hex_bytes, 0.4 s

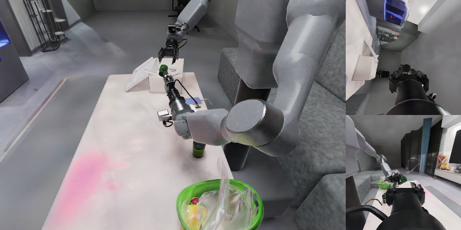R -32 365 891, -15 18 -97, -99 0 15, 57. L -40 379 818, -32 -33 89, -5 -93 -37, 34. Camera 713, 0 61 80, 100 0 0

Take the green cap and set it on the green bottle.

8018018298008008005A98098077FC7EB8117E5FFF
